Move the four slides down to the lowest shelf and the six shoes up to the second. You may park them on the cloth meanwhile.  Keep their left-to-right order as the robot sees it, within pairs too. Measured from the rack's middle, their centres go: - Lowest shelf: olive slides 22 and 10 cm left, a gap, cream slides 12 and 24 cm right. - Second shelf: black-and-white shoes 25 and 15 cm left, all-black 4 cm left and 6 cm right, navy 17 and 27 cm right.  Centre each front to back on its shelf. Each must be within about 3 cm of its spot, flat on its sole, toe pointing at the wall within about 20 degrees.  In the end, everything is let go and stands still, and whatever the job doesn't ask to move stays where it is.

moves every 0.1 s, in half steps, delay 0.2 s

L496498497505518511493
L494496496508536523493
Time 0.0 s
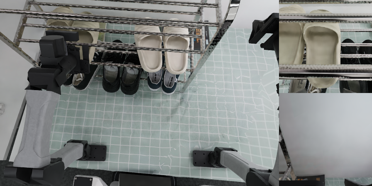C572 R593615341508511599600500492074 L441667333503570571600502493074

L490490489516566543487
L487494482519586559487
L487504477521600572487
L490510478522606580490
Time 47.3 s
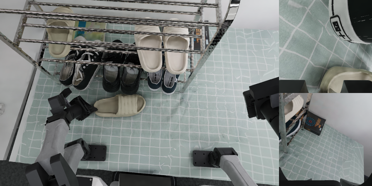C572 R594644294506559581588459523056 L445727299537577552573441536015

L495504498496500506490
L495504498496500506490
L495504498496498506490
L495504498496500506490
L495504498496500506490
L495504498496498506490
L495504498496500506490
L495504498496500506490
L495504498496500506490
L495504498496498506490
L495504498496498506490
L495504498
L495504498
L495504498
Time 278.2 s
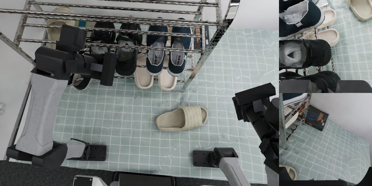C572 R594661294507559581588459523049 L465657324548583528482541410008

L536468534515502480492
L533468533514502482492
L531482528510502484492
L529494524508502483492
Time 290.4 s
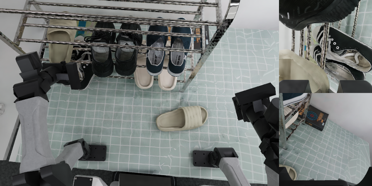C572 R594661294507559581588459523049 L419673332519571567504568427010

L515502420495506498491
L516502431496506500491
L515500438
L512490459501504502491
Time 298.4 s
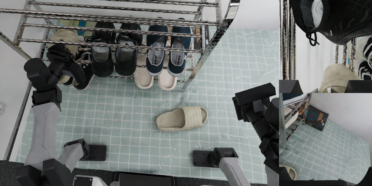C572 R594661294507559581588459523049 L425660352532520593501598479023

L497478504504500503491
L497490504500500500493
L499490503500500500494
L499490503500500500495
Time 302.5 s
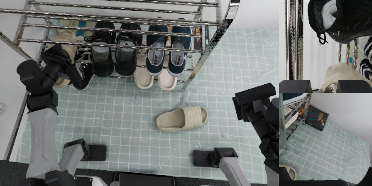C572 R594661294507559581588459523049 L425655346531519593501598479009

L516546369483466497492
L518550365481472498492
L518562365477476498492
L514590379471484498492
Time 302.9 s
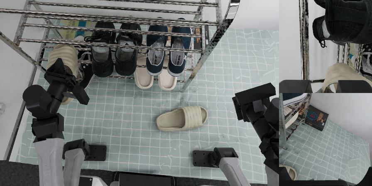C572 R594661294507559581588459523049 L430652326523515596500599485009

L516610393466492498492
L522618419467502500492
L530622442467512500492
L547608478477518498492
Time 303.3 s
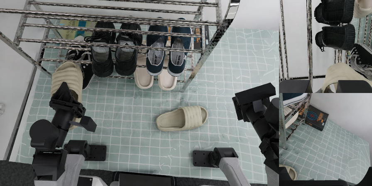C572 R594661294507559581588459523049 L437653304525514596500599485009

L562590506488522494492
L568588536492518497492
L559578554498508496492
L537552551501500497492
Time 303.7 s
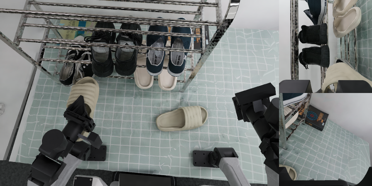C572 R594661294507559581588459523049 L449667298544523587495597476009

L530532539502500499492
L518508525505498497492
L513498518507498497492
L508500516505496497492
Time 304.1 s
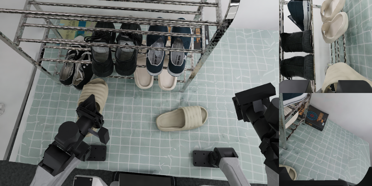C572 R594661294507559581588459523049 L455678303546528584492596472009

L503506516504494498492
L502510514
L502512514
L502512514
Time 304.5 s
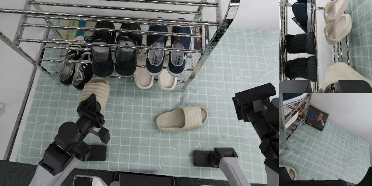C572 R594661294507559581588459523049 L456676303547525584493597475009

L504512514
L504512514
L504512514
L502512514
L502512514
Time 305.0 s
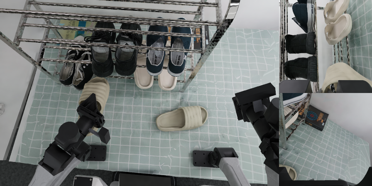C572 R594661294507559581588459523049 L456676303547525584493597475009

L502512513
L502508510
L502508510
L502508510
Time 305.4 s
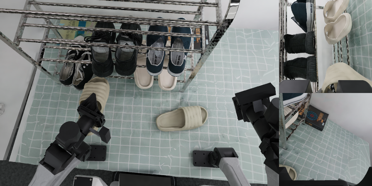C572 R594661294507559581588459523049 L456677304547525585493597475009

L502508510
L502508510
L502508510
L502508510
L502508510
L502508510
L502508510
L502508508
L500504504
hold
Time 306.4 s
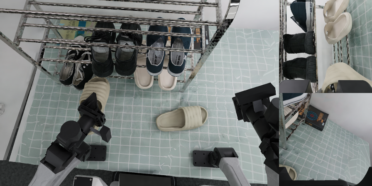C572 R594661294507559581588459523049 L456677304546525585493597475009

hold
hold
hold
hold
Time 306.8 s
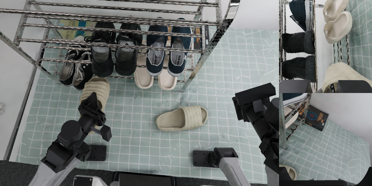C572 R594661294507559581588459523049 L456677305546525585493597475009

L506498508504498498492
L509496520508496498492
L517494532512494497492
L520492542516494497492
L526488545519494498492
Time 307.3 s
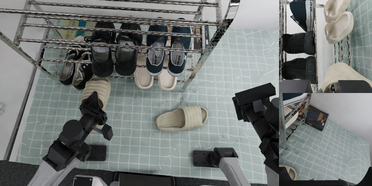C572 R594661294507559581588459523049 L457678306545524586494597476009

L528486546522494496492
L532484545522494496492
L529482542523494498492
L525478539525494497492
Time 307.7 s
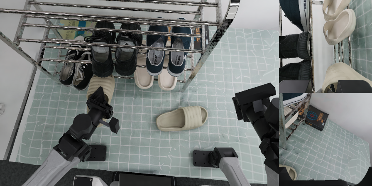C572 R594661294507559581588459523049 L462683313543522588494597478009

L523474535526494494492
L522474534526494494492
L522474532526494494492
L521474530526494494492
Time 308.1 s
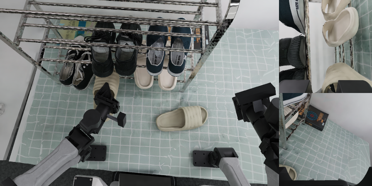C572 R594661294507559581588459523049 L466686319540519590494598482009

L520476528524496495492
L522472527526496494492
L522472527526496494492
L526468532525496493492
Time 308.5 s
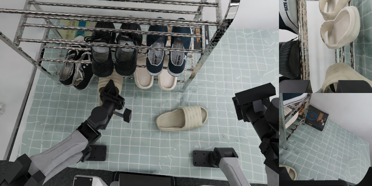C572 R594661294507559581588459523049 L470690324538515591494599486009

L528462536527498492492
L528460551525502493492
L531456565523504493492
L526452578520506495492
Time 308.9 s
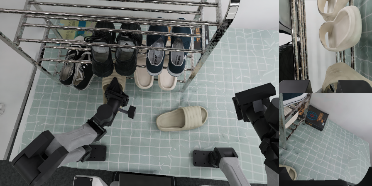C572 R594661294507559581588459523049 L474694328537511592494599490008

L521454581516506497492
L516480572505508502492
L516508563492508506492
L515518550485508505492
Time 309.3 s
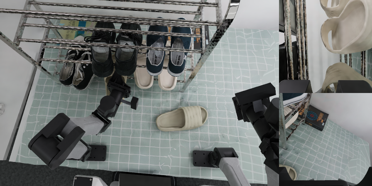C572 R594661294507559581588459523049 L475693338535507593496600494008

L513524542479506503492
L511516532478506501492
L508510527480506500492
L507506519484504503492
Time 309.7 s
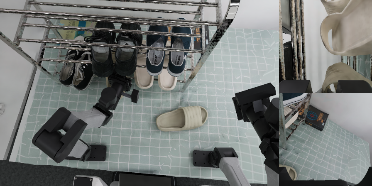C572 R594661294507559581588459523049 L476694345535511593496599490008

L505506511488504503492
L503504507490504502492
L503502507492504502492
L503502507492504502492
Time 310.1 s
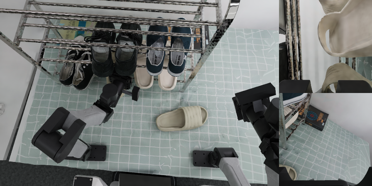C572 R594661294507559581588459523049 L476694347535514593495599486008

L503502507492504502492
L503502507492504502492
L503502507492504502492
L503502505492504502492
L504502503494504501492
hold
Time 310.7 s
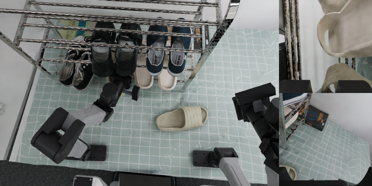C572 R594661294507559581588459523049 L477695347535516592495599485008

hold
hold
L500494504500502500514
L499488507500502500510
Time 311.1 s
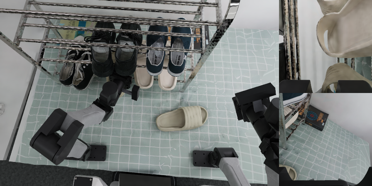C572 R594661294507559581588459523049 L477695348536518591495598483008

L501488506502500499518
L500488504
L501494502
L500496500
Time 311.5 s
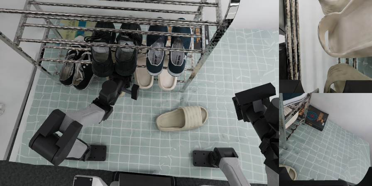C572 R594661294507559581588459523049 L477694348537518591495598483024

L500496500
L500496500
L494512487497498504500
L487528473494498505500
L480530454494496505500
L475534437492494506500
L472534422491494504500
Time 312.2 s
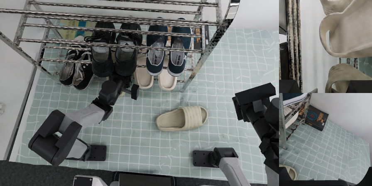C572 R594661294507559581588459523049 L476694348537518591495598483027

L469532415490492502500
L458542411484488490500
L449552411475484479500
L436558426464472453500
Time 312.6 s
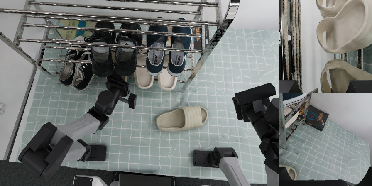C572 R594661294507559581588459523049 L474694337538519591497598481027

L427560444456460430500
L431542462452454408500
L435530469452450394500
L435528469451444391500
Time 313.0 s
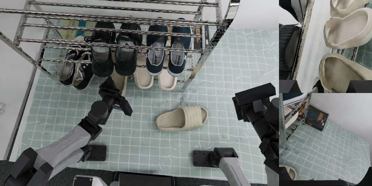C572 R594661294507559581588459523049 L468694327535518592527592472027

L443524469453442392500
L446524466454440393524
L444530460454436393524
L443532458457432394512
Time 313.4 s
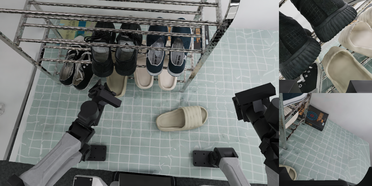C572 R594661294507559581588459523049 L459692323522519596578556471032

L444528456457426394500
L444524456460422397500
L444518456462420401500
L442518457464414404500
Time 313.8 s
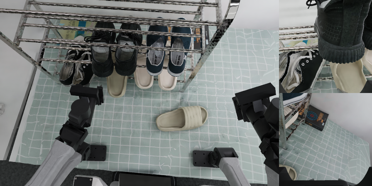C572 R594661294507559581588459523049 L451690318505528596600502494050

L442522457463410407500
L441520459466406410500
L441518459469404415500
L448516465470410423500
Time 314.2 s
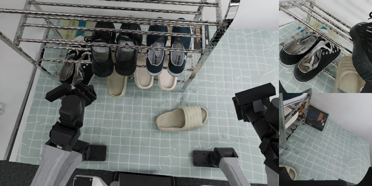C572 R594661294507559581588459523049 L443687314486543589582455535050

L457514469472418431500
L467514482480442454500
L479512492488464475500
L489516496490484489500
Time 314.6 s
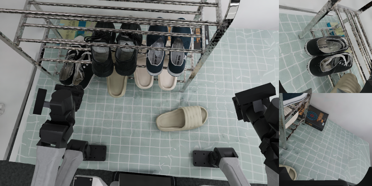C572 R594661294507559581588459523049 L435684310471560575537435567050

L495516498491492495500
L496512502493496499500
L499512503494498501500
L497512504494498501500
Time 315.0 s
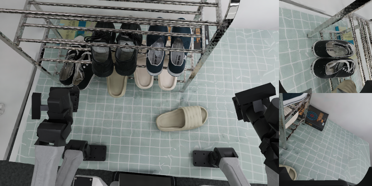C572 R594661294507559581588459523049 L433684309468564570525434571050

L500512504494500501500
L500512504494500501500
L499512503494500501500
L497512504494500501500
L497512504492500502500
L497512504493500503500
L500512504493500503500
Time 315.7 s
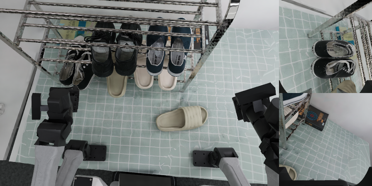C572 R594661294507559581588459523049 L433684309468564570524434571050

L500510504495500503500
L502510504494502501500
L500510504494500501500
L502510504495502503500
L500510504493500503500
L500510504493500503500
L502512504495502503500
L499512503495500503500
L499512503495500503500
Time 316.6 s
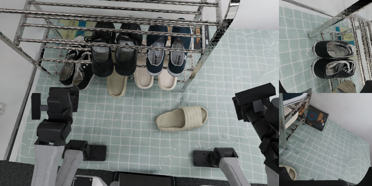C572 R594661294507559581588459523049 L433684309468564570523434572050

L502512504495502503500
L502512504495502503500
L502512504495502503500
L502512504495502503500
L502512504495502503500
L502512504495502503500
L500520518496504502500
L497526530499508503500
L491536546504508503500
L481546558506506504500
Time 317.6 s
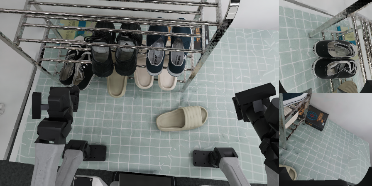C572 R594661294507559581588459523049 L433685309468565568523436573050

L478552557504506503500
L477548555505506502500
L480536547506506504500
L485532538506506504500
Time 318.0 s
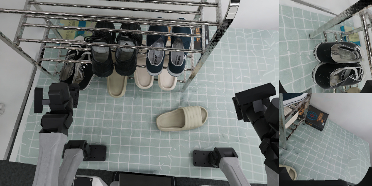C572 R594661294507559581588459523049 L430693315467568566523438575050

L489514529506502504500
L492508519505500502500
L494504512
L494504507
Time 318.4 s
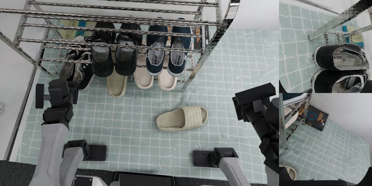C572 R594661294507559581588459523049 L428698320468568566523438575050

L494504507504500503493
L494506507504500503493
L494506505504500503487
L494506505504500503487
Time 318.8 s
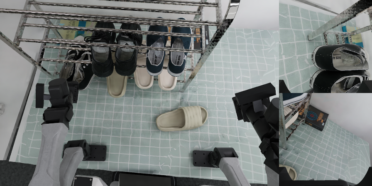C572 R594661294507559581588459523049 L428698320468568566523438575043

L494506505502500504487
L495508503501500502487
L495508503501500502487
L495508504502500504487
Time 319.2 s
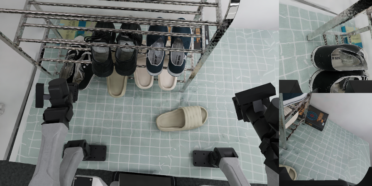C572 R594661294507559581588459523049 L427698320468567566523437575024

L496504506504500503489
L495502509505500502490
L497500508505500502490
L495500509505500502494
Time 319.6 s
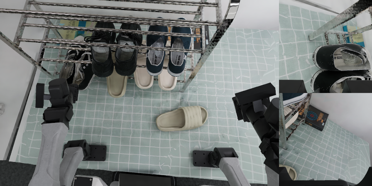C572 R594661294507559581588459523049 L427698320468568565524439576017

L495500509507498501494
L495500509507500501494
L495500509507498501490
L495500509507498501490
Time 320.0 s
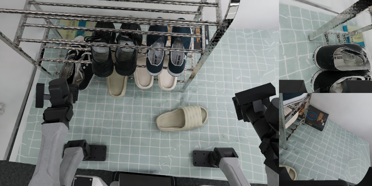C572 R594661294507559581588459523049 L427699320468568565524439576017

L495500509507498501490
L495500509507498501490
L495500509507500501490
L497500508507500501490
L496498511507500501490
L496498511507498501490
L496498511507498501490
L496492511507498501490
L495486513507496501490
L496480515508496498490
L497474517508494498490
L497468517508494498490
L495468518508494498490
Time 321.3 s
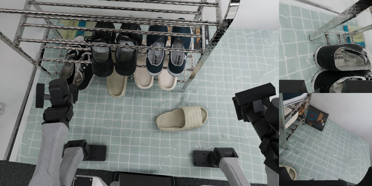C572 R594661294507559581588459523049 L427699319467569565524439576016

L496468511504492498490
L498466505496490497490
L499462503495490498490
L498460501495490498490
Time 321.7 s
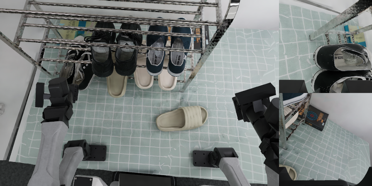C572 R594661294507559581588459523049 L427698319468570563523441578016

L497462504500492500490
L494462505507494501490
L492462506512494501490
L491458504514496502490
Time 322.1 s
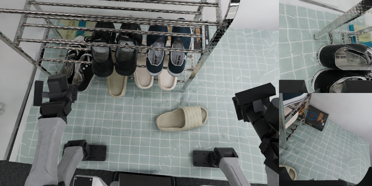C572 R594661294507559581588459523049 L427697318467575557521447582016

L489456505514496502490
L492458502514498502490
L492464502514498502490
L492468502513500500490
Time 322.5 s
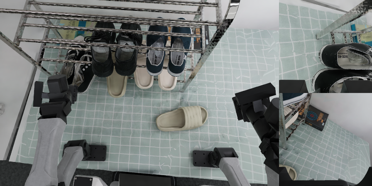C572 R594661294507559581588459523049 L427697316467576556521448583015

L495474503513500500490
L495478503512502501490
L496484500512502501490
L496484502512502501490
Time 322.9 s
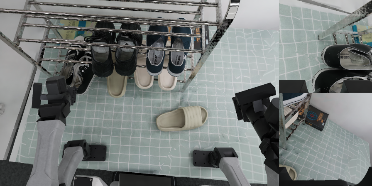C572 R594661294507559581588459523049 L427697314467577555521449584015

L497484499511502499490
L496484497511502499490
L496486495511502499490
L496486491511500499490
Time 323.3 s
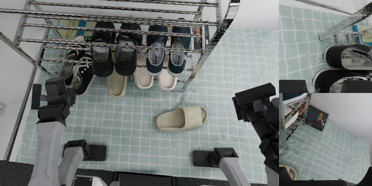C572 R594661294507559581588459523049 L426697313466576555522449584015

L494484492511500499490
L495482498512498501490
L493482503512498501490
L495482509512498501490
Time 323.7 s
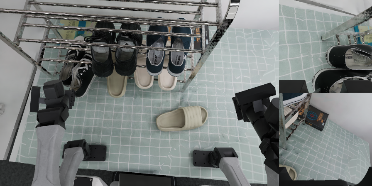C572 R594661294507559581588459523049 L425697311467577555521449584015

L495482509512498501490
L495482509512498501490
L495482509512498501490
L495482509512498501490
L495482509512498501490
L495482509512498501490
L496484511512498501490
L495484513510498502490
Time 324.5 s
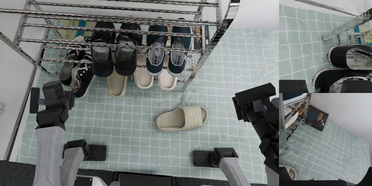C572 R594661294507559581588459523049 L425697310466576555521449583015

L495486513509498500490
L496486515509500500490
L498486514509500500490
L498486514509500500490
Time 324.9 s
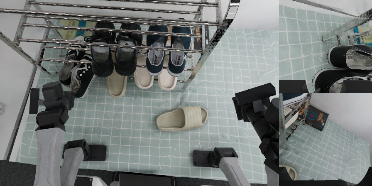C572 R594661294507559581588459523049 L425696310466576556521448583015

L498486514509498500490
L498486514509498500490
L498486514509498500490
L498486514509500500490
L498486514509500500490
L498486514509498500490
L498486514509500500490
L498486514509500500490
L498486514509500500490
L498486514509500500490
L498486514509500500490
L498486514510500502490
L498486514510500502490
L498488514508500503490
